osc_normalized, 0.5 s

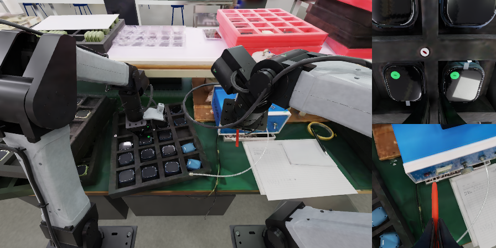R 257 -156 188, 51 -18 -84, -26 -96 5, 5. L 344 167 41, 1 1 -100, -97 -24 -1, 13. Camera -62 2 516, 69 -2 -72, -1 -100 1

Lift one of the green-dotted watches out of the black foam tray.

[0.438, -0.012, -0.082, -0.013, -0.013, 0.103, 1.00, -0.004, -0.003, 0.001, 0.000, 0.000, 0.000, 0.76]
